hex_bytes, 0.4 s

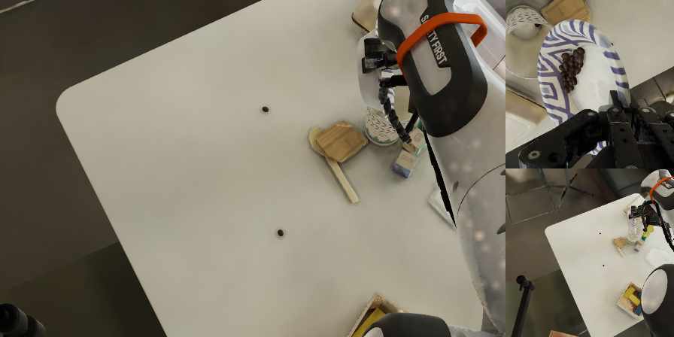R 168 887 541, -43 86 28, -90 -39 -19, 9. Camera 1131, 0 92 40, 100 0 0

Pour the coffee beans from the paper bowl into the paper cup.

7FD77D78E6CD7AD834E37
